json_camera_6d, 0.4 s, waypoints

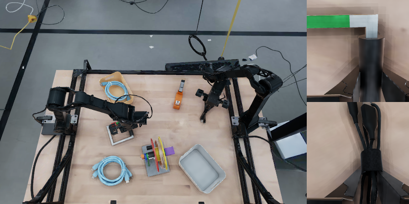R 301 36 1104, -23 77 59, -89 -41 19, 15. L -126 140 1052, 3 38 93, 93 -34 11, 20. Camera 1029, 0 -42 -91
{"right": {"position": [0.301, 0.036, 1.104], "rotation": [-0.391, 0.485, -0.782, -0.892, -0.411, 0.190], "gripper": 0.015}, "left": {"position": [-0.126, 0.140, 1.052], "rotation": [-0.356, -0.861, 0.363, 0.934, -0.340, 0.109], "gripper": 0.020}}

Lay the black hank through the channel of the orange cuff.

{"right": {"position": [0.295, 0.016, 1.067], "rotation": [-0.435, 0.464, -0.772, -0.863, -0.459, 0.211], "gripper": 0.000}, "left": {"position": [-0.100, 0.127, 1.035], "rotation": [-0.353, -0.862, 0.363, 0.935, -0.337, 0.108], "gripper": 0.000}}
